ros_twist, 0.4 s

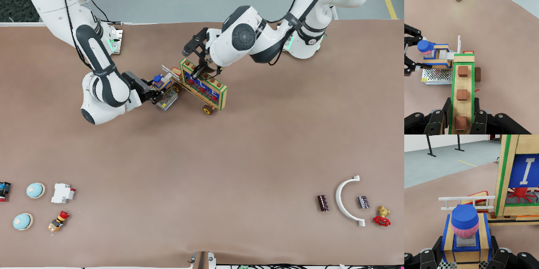R 282 -179 107, -66 57 -48, 65 76 1, 64. L 288 -5 226, -31 -39 -87, -77 63 0, 32. Camera 861 37 1038, -35 -2 -94, -1 100 -2

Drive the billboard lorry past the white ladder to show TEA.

right_twist: {linear: {x: 0.000, y: 0.000, z: 0.000}, angular: {x: 0.00, y: 0.00, z: 0.00}}
right_gripper: {position: 0.024}
left_twist: {linear: {x: 0.000, y: -0.001, z: 0.000}, angular: {x: 0.00, y: 0.00, z: 0.00}}
left_gripper: {position: 0.000}
